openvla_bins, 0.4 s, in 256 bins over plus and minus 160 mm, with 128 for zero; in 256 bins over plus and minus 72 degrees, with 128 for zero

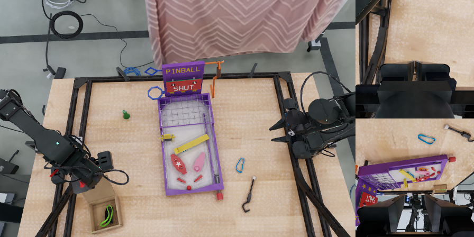R 313 52 832, -71 32 63, 1 90 -44, 34. L -299 184 870, 2 44 90, 97 -24 10, 0. Camera 997, -2 -43 -90

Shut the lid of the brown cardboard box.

128 128 128 128 128 128 108 137 155 108 128 128 128 0
